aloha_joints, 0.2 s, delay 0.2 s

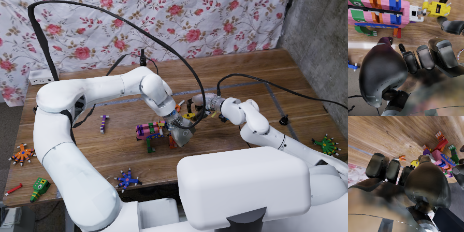R joints -39 -48 -36 -129 -36 -35 40, 527 -58 151, 2 43 -90, -100 -2 -4, 18, tips 3 -157 237, 3 -185 238, 9 -149 145, 31 -152 139, 49 -153 126. L joints -40 32 108 -102 75 -57 7, 449 35 126, 52 21 -83, -36 -82 -44, 20, tips -31 156 224, -30 186 222, -17 158 128, 3 162 122, 21 171 111. Camera -174 120 1060, 61 -9 -78, -15 -99 0
[-0.704, 0.564, 1.885, -1.773, 1.312, -0.999, 0.118, 0.21, -0.031, 0.156, 0.224, -0.030, 0.186, 0.222, -0.017, 0.158, 0.128, 0.003, 0.162, 0.122, 0.021, 0.171, 0.111, -0.688, -0.836, -0.629, -2.257, -0.631, -0.614, 0.702, 0.19, 0.003, -0.157, 0.237, 0.003, -0.185, 0.238, 0.009, -0.149, 0.145, 0.031, -0.152, 0.139, 0.049, -0.153, 0.126]

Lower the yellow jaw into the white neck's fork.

[-0.704, 0.564, 1.885, -1.773, 1.312, -0.999, 0.118, 0.23, -0.031, 0.156, 0.224, -0.030, 0.186, 0.222, -0.017, 0.158, 0.128, 0.003, 0.162, 0.122, 0.021, 0.171, 0.111, -0.714, -0.833, -0.647, -2.243, -0.649, -0.614, 0.675, 0.00, 0.003, -0.157, 0.237, 0.003, -0.185, 0.238, 0.009, -0.149, 0.145, 0.031, -0.152, 0.139, 0.049, -0.153, 0.126]
